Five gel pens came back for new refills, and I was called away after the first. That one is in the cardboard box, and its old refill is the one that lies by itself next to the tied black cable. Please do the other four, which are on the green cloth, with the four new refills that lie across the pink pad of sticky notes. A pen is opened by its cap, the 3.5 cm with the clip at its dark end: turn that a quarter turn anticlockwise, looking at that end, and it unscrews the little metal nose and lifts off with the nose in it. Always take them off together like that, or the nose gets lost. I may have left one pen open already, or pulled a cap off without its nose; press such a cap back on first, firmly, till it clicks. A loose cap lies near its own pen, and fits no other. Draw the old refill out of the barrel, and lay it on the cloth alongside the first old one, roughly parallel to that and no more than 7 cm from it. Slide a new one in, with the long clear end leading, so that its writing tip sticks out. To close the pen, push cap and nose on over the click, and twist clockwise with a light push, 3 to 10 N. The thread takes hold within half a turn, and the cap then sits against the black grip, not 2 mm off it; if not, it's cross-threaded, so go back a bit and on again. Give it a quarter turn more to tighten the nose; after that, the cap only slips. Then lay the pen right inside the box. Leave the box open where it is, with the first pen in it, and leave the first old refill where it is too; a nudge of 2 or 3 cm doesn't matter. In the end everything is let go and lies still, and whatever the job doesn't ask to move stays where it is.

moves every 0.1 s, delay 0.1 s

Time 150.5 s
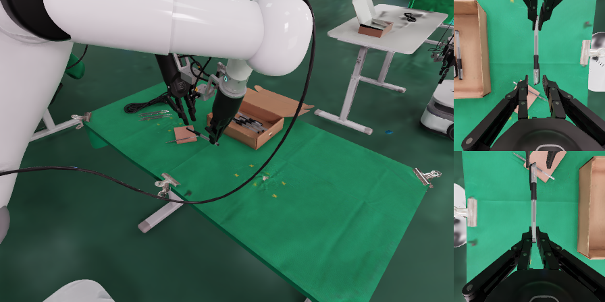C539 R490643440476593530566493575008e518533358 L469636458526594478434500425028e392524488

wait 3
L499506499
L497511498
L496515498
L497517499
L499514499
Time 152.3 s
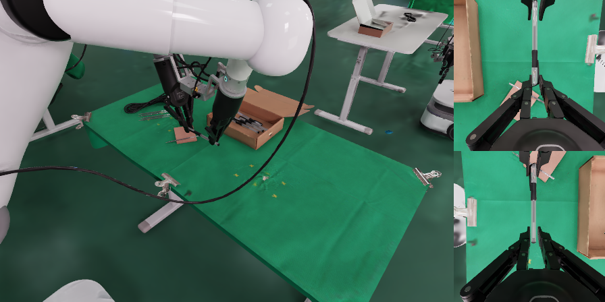C539 R490643439477593530566493575024e518533358 L468644457526594477434500425014e392529487

R500500500500500500524
R500500500500500500511
hold
hold
hold
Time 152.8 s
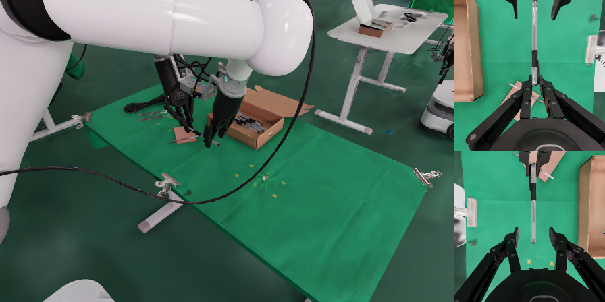C539 R490643440477593530566493575057e518534356 L468644457526594477434500425014e392528487

hold
R494496501504502506500 L497497501500502500490
R489493502509504512500 L495493503500505500490
R488492500512508516500 L494489506500506500490
R487491499514510518500 L493488509500507500490
R485490500516510519500 L492486509500508500490
R484490500517511520500 L492485509500508500490
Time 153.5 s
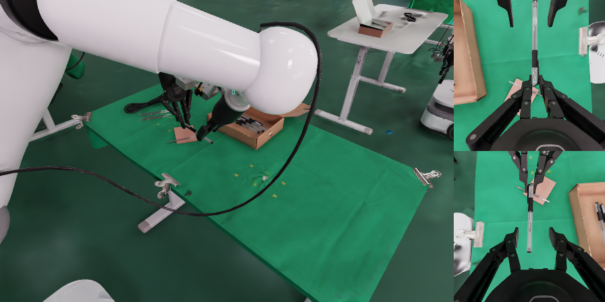C539 R482637443458573554574493567057e514543338 L464639459522594474424500435014e391526488

R481490501517512520500 L491484509500508500490
R480490501517512519500 L490484509500508500490
R478489502518511518500 L490484510500509500490
R475489503518511518500 L490483510500510500490
R471487505519511517500 L490482510500510500490
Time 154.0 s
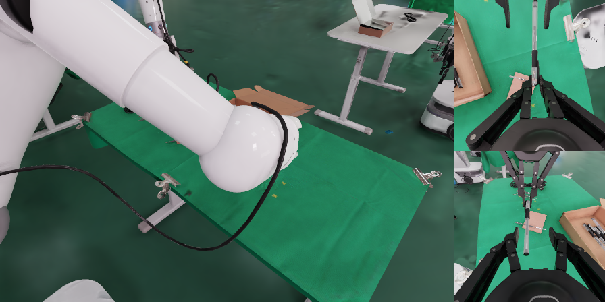C539 R475630446454540579585494552057e502560323 L459632462517594471415500448014e391522488

R471485507519511516500 L490481508499511500490
R472484508517511514500 L490482509500511500490
R473483510515511511500 L491482508500510500490
R479485509510509507470 L493485506500508500490
R484490507506507505470 L495489505500506500490
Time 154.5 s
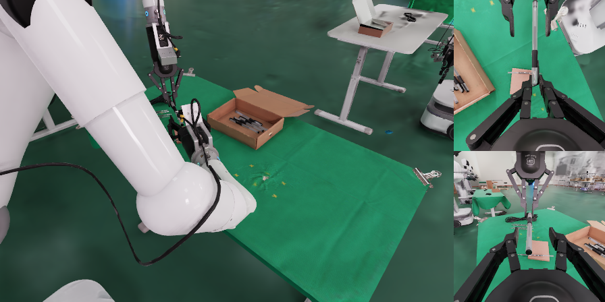C539 R463623450465505594594499535053e481579321 L453624467511594468406499466014e394518488

R493494503503504502479 L498494502500503500490
R496499501501501501494 L501498501e501493500
Le500495500
L501499502
L501499502
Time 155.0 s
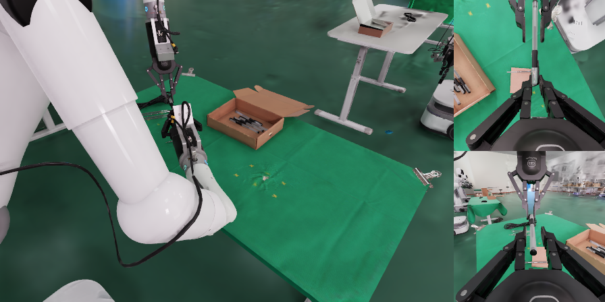C539 R460621451470500595595500530028e474582319 L452622467509594467405499470014e395515487

hold
hold
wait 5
R501500498
R502499496
R502500497499501500473
